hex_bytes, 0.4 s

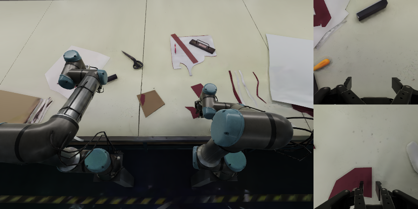R 290 1051 553, 0 100 0, 37 0 -93, 30. L -433 878 633, 0 100 0, 100 0 1, 88. Camera 1083, -1 85 52, 100 1 0

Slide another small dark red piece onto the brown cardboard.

80A80783C800800800A908007FB7FD80080080000D
